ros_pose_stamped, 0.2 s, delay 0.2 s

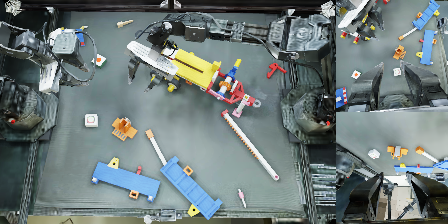R 39 91 153, -37 40 -84, -48 -86 -19, 43. L 4 218 275, 0 -62 -79, -100 3 -2, 32. Camera -362 5 993, 35 0 -93, 1 -100 0
right_pose: {position: {x: 0.0394, y: 0.0905, z: 0.1530}, orientation: {x: -0.935, y: 0.217, z: 0.234, w: 0.157}}
right_gripper: {position: 0.0428}
left_pose: {position: {x: 0.0040, y: 0.2181, z: 0.2752}, orientation: {x: 0.655, y: -0.682, z: 0.234, w: 0.227}}
left_gripper: {position: 0.0318}

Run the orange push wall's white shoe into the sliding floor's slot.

right_pose: {position: {x: 0.0014, y: 0.1157, z: 0.1183}, orientation: {x: -0.930, y: 0.260, z: 0.242, w: 0.099}}
right_gripper: {position: 0.0437}
left_pose: {position: {x: -0.0007, y: 0.2232, z: 0.2664}, orientation: {x: 0.673, y: -0.668, z: 0.223, w: 0.228}}
left_gripper: {position: 0.0316}
